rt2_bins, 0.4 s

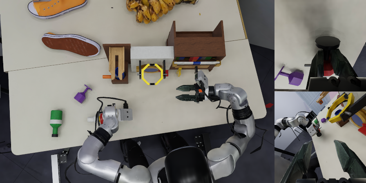R 280 -81 186, 23 94 -25, 71 -34 -62, 46. L 256 212 31, 0 7 -100, -99 14 1, 14. Camera 140 118 1106, 19 -4 -98, -21 -98 0

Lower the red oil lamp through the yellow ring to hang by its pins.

0 128 128 128 128 128 128 107 121 105 146 134 88 91 255
